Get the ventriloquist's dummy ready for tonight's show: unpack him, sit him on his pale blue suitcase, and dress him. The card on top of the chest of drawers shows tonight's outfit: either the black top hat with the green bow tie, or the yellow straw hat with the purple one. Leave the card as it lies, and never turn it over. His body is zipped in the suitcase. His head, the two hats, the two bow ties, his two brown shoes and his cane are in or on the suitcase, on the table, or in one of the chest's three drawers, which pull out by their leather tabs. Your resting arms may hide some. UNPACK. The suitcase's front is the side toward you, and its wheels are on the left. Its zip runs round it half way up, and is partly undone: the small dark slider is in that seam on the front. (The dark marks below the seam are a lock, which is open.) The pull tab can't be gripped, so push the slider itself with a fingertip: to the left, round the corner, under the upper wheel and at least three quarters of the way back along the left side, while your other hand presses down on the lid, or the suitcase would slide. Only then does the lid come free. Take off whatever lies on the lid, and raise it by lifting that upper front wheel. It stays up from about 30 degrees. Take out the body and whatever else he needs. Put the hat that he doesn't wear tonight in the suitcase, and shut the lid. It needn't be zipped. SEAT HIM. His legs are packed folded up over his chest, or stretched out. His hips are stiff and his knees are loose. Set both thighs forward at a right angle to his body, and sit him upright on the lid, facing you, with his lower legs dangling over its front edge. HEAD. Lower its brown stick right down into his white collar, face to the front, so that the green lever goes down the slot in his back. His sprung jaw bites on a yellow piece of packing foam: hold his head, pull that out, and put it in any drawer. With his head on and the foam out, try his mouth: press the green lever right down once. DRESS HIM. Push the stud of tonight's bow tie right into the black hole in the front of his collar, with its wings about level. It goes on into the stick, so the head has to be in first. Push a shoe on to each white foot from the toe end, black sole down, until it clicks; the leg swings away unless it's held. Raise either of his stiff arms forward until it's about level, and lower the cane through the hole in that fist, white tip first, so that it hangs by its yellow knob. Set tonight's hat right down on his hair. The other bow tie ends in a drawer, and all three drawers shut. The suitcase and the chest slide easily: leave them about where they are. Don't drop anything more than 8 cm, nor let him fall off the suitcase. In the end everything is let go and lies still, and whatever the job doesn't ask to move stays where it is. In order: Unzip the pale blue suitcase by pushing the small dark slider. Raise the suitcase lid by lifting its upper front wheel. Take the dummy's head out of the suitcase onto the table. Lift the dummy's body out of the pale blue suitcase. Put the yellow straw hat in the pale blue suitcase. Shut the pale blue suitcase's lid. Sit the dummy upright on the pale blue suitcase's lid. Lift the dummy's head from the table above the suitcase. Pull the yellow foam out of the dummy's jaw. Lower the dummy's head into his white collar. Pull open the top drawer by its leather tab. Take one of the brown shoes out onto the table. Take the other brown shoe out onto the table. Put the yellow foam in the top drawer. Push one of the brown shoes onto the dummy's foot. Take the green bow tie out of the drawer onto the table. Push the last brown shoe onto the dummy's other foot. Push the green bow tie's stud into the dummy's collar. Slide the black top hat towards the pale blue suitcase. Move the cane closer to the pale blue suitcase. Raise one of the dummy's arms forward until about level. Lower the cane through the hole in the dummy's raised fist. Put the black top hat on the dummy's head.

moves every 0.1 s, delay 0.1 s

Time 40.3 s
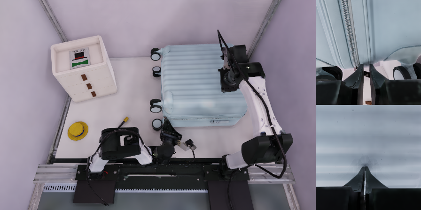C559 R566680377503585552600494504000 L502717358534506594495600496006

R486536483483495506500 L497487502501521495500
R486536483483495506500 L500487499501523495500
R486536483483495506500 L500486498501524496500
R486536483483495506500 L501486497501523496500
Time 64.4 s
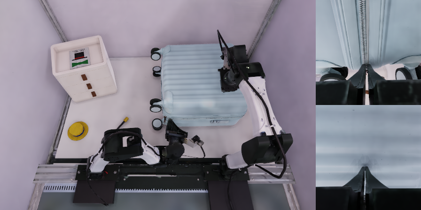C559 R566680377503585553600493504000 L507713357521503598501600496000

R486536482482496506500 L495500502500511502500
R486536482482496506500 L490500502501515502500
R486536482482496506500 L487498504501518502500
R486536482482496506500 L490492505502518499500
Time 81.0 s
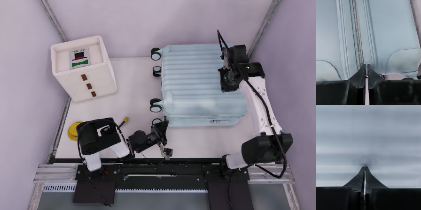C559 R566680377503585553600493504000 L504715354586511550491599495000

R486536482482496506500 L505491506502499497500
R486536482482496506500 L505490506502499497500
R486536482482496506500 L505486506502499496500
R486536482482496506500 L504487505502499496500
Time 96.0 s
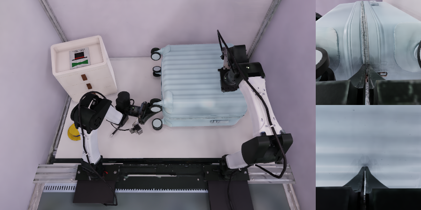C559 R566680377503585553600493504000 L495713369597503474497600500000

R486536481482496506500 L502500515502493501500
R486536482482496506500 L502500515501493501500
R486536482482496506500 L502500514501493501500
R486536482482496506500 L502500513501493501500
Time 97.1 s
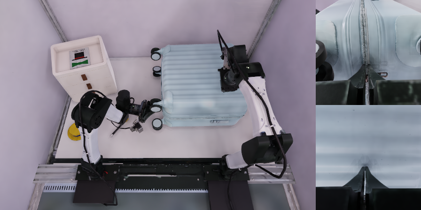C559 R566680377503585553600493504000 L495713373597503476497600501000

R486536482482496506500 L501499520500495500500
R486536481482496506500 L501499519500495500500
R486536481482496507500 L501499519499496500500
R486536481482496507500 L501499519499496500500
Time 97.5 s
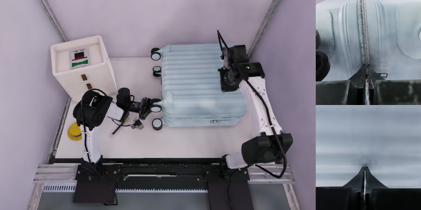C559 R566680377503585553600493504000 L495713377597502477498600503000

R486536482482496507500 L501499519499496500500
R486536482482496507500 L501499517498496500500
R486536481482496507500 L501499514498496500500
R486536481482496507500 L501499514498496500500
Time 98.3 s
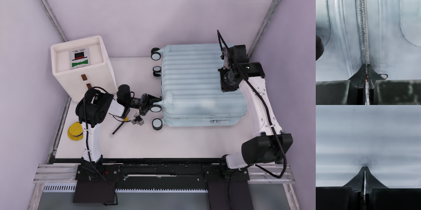C559 R566680377503585553600493504000 L495713383597501477499600502000

R486536481482496507500 L501499507499497500500
R486536481482496507500 L501499507499497500500
R486536481482496507500 L501499507499497500500
R486536481482496507500 L501499507498497500500
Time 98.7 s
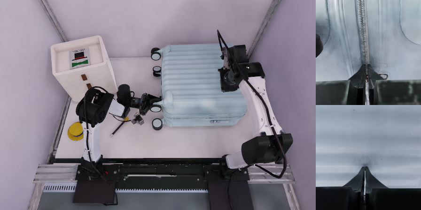C559 R566680377503585553600493504000 L495713383597501477499600503000

R486536481482496507500 L500500506498496500500
R486536481482496507500 L501499506498496501500
R486536481482496507500 L501499506499496501500
R486536481482496507500 L501500506499496501500
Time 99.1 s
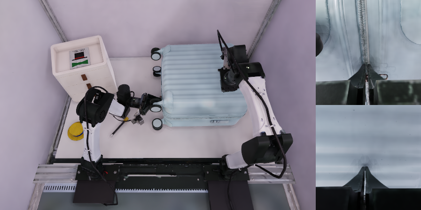C559 R566680377503585553600493504000 L495713383597501477500600502000

R486536481482496507500 L500500509499496501500
R486536481482496507500 L500499512499496501500
R486536481482496507500 L499499518499496501500
R486536481482496507500 L498499523499496501500
R486536481482496507500 L498500526500496500500
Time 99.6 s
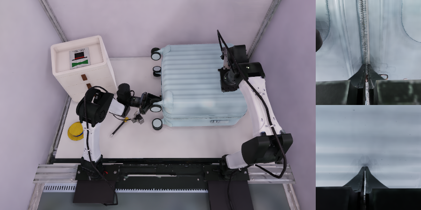C559 R566680377503585553600493504000 L495712386597501478499600501000

R486536481482496507500 L498500526500496500500
R485536481482496507500 L498500526501496500500
R485536481482496507500 L497500526500495500500
R486536481482496507500 L497501526499496501500
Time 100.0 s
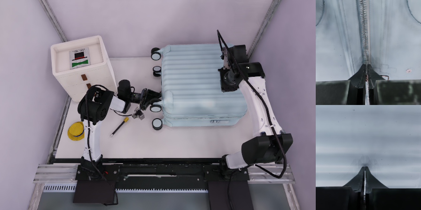C559 R566680377503585553600493505000 L495712392598501478500600502000

R486536481482496507500 L497500526500495501500
R486536481482496507500 L497500527499495501500
R485536481482496507500 L497501527500495500500
R486536481482496507500 L497500529501495500500
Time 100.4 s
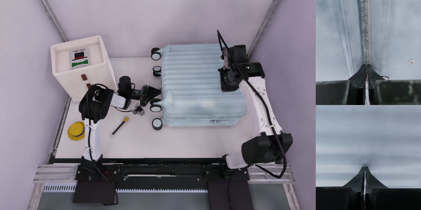C559 R566680377503585553600493505000 L495712398598501479499600501000

R486536481482496507500 L497500529501494500500
R486536481482496507500 L497500528500494501500
R486536481482496507500 L497500528499494501500
R486536481482496507500 L497500529499494501500
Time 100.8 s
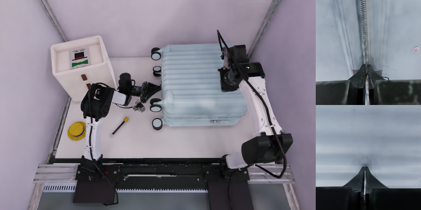C559 R566680377503585553600493505000 L495712404598501479500600501000

R485536481482496507500 L497500530500494501500
R485536481482496507500 L497500530501493501500
R486536481482496507500 L497500530501493501500
R486536481482496507500 L496500530501493501500
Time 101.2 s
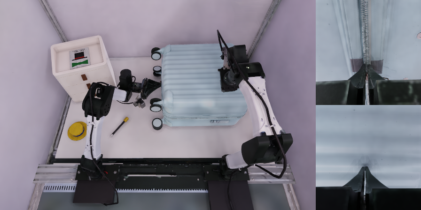C559 R566680378503585553600493505000 L496712410598501480499600500000

R486536481482496507500 L496500531501493500500
R486536481482496507500 L496500531501493500500
R486536481482496507500 L496499531501493501500
R486536481482496507500 L496499531500493501500
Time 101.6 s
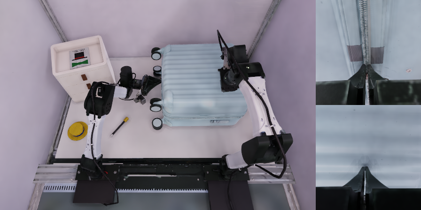C559 R566680378503585553600493505000 L496712415598500481500600502000

R486536481482496507500 L496499531499493501500
R486536481482496507500 L496499531501493501500
R486536481482496507500 L496499531501493501500
R485536481482496507500 L495499530501493501500
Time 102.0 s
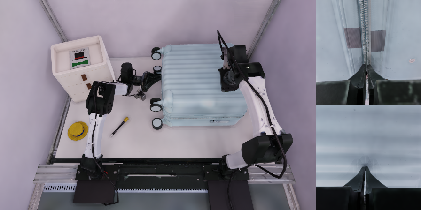C559 R566680378503585553600493505000 L496712422598501481499600500000

R486536481482496507500 L495499531501493501500
R486536481482496507500 L495499525501493501500
R486536481482496507500 L495499523501493501500
R486536481482496507500 L495499521501493501500
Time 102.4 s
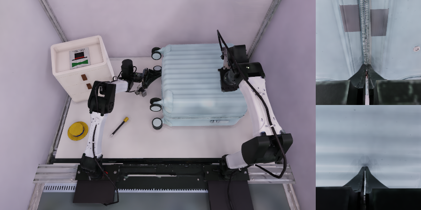C559 R566680378503585553600493505000 L496712427598501482499600500000

R485536481482496507500 L495499522502494500500
R486536481482496507500 L495499519502494500500
R486536481482496507500 L495499518502494500500
R486536481482496507500 L495499517501494501500
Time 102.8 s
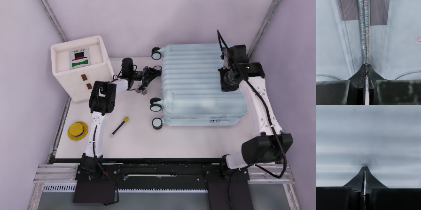C559 R566680378503585553600493505000 L496712430599501483499600501000

R486536481482496507500 L495499518501494501500
R486536481482496507500 L495499519500495501500
R486536481482496507500 L494499516501495500500
R485536481482496507500 L494499513502495500500
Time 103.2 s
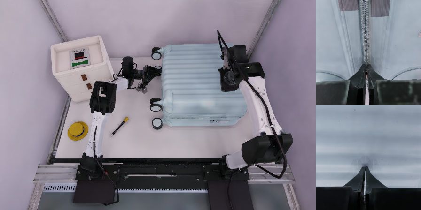C559 R566680378503585553600493505000 L496712434599501484499600500000

R486536481482496507500 L494499510502495500500
R486536481482496507500 L494499509501496500500
R486536481482496507500 L494499508501496500500
R486536481482496507500 L494499508501496500500
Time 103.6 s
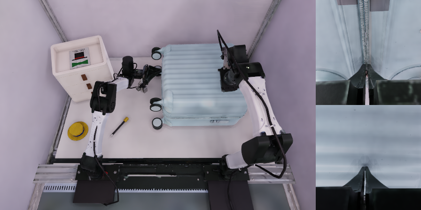C559 R566680378503585553600493505000 L496712434599501485499600501000

R486536481482496507500 L495499507501496500500
R486536481482496507500 L495499506501497500500
R486536481482496507500 L496500504
R486536481482496507500 L498501501
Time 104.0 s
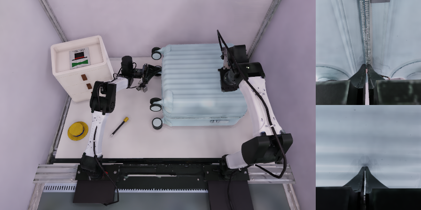C559 R566680378503585553600493505000 L495711436599501489499600503000

R486536481482496507500 L500502499
R485536481482496507500 L501502498
R485536481482496507500 L501502498
R486536481482496507500 L501502498
R486536481482496507500 L501502498
R486536481482496507500 L501502498
R486536481482496507500 L501502498
R486536481482496507500 L501502498
R486536481482496507500 L501502498
R485536481482496507500 L501502498
R486536481482496507500 L501502498
R486536481482496507500 L501502498
R486536481482496507500 L501502499
R486536481482496507500 L501502499
R486536481482496507500 L501502499
R486536481482496507500 L501501499
R487530482484497506500 L495502497
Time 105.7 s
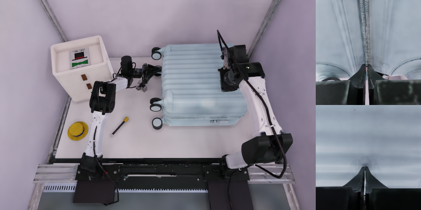C559 R566680378503585553600493505000 L495712436599501489499600503000

R489523484485497505500 L488502495499502500500
R492509488489498504500 L480498488497503500540
R494496492493499503500 L472495481496504501540
R496481493497500502540 L483475466490504502540
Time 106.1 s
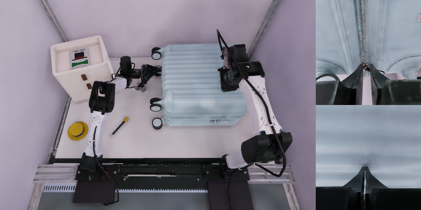C559 R566680377503586551600493505000 L491715437600502491498600498023

R497467497503500502540 L501446452487506502540
R488453491511496503540 L512422445483505503540
R478449481514492505540 L516413445480502504529
R464460462513485508540 L511423445474498506507
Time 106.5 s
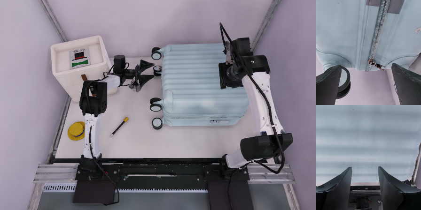C559 R565669375504584554599492506055 L487699428600506494493598482083

R456465447514480510529 L503439444468494508500
R454474437515476512508 L495455440464493509500
R455486432513474513500 L491465435462492509500
R466496455507480511500 L488475427461492508500
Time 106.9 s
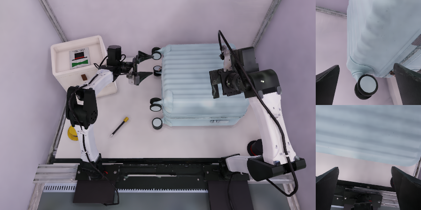C559 R556660359491575565598494521084 L485681416599512501489591460085

R476499480503487508500 L487482421460493508500
R483502500500494506500 L488492420460493507500
R485505507498495505500 L489499422459493507500
R486504506498496505500 L493515428457493507500
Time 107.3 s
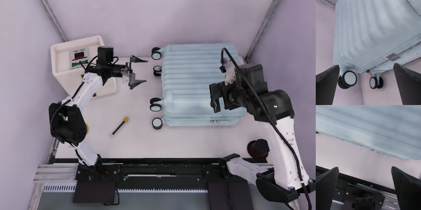C559 R552658350481572567595496531084 L478672395597523508489569428085

R486502504499496505500 L496523435457493506500
R489498503501496505500 L500533443457493506500
R491498503502497504500 L502538448457493506500
R493498503502498503500 L505539453459493506500
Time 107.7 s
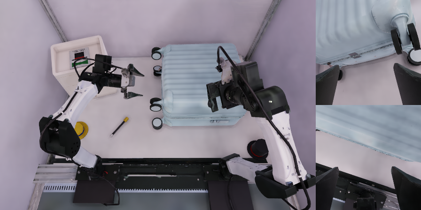C559 R550660351478573565594499534084 L475679381594533508493540409085

R496497502 L506538456460493506500
R499497501 L506525466472496504500
R500497500 L506510476483499501500
R501498499 L506500484493501498500
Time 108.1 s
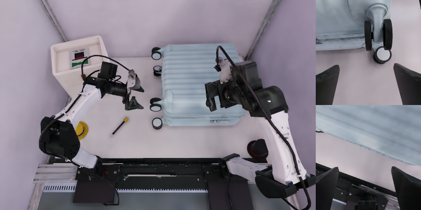C559 R549659352475571565594500535084 L475691372589545503502504400085

R501498499 L507497486497503496500
R501499499 L508496487498504496500
L508495488500505496500
L508494490501505495500
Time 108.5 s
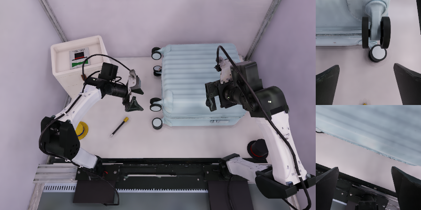C559 R549659351475571566594500535084 L475692371589546503503500400085

L506494492501504495500
L504495495501503496500
L504495498501502497500
L503496501501502498500
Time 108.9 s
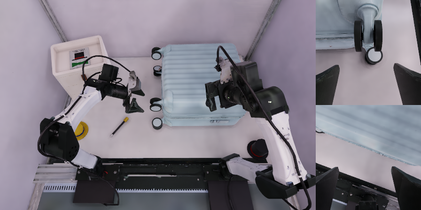C559 R549659351475571566594500535084 L476691368590543500501500400085

L502497501
L501498502
L500499503
L500499503
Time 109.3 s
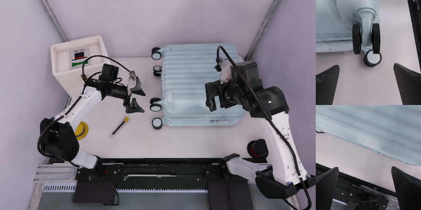C559 R549659351475571566594500535084 L476690368591542499499500400085

L500500503
L500500503
L500500503
L500499503
L500499503
L500499502
hold
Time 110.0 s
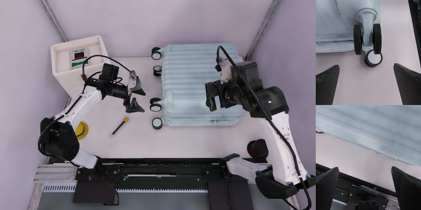C559 R549659351475571566594500535084 L476690368591542499499500400085

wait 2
L502502500
L504503499
L510505498501499500500
L515507498
L518511498
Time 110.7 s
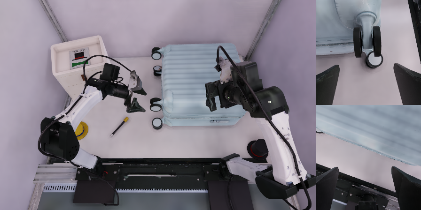C559 R549659351475571566594500535084 L479689368591541498497503400085

L518515497499497501500
L516517499498496502500
L515516501499496502500
L512516503498495502500
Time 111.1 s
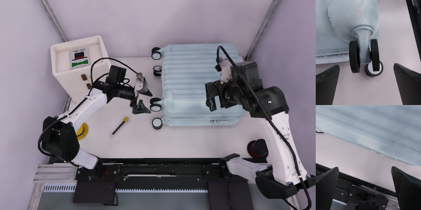C559 R549659351475571566594500535084 L485690367592540497495504400085

L507516503498495502500
L505518503497495503500
L504518502497495503500
L506518501497496503500
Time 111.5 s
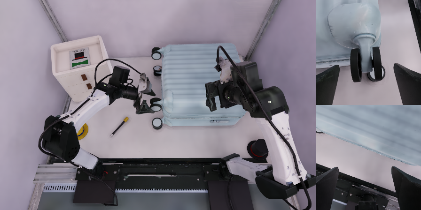C559 R549659351475571566594500535084 L488691367592540498496505400085

L506519500497496503500
L506519501497496503500
L504519501497496503500
L501517501497496502500
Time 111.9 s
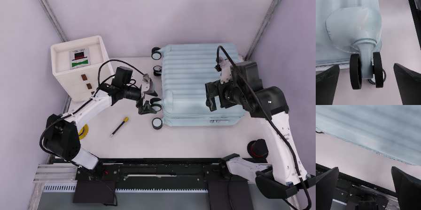C559 R549659351475571566594500535084 L491692367592540498496505400085

L499516501497496502500
L498515500497496502500
L498514500497496503500
L497514500496496503500
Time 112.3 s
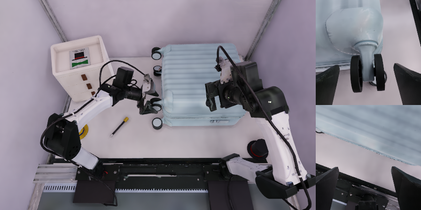C559 R549659351475571566594500535084 L492693368592539499496505400085

L497512499497497503500
L498507500498498502500
L499504500
L500501500
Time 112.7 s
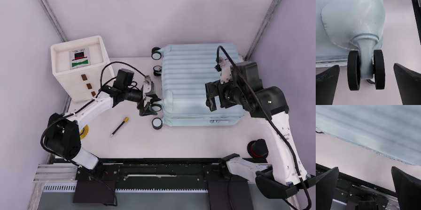C559 R549659351475571566594500535084 L491696368591542500499502400085

hold
hold
L500500500500500499460
L500500500500500499460
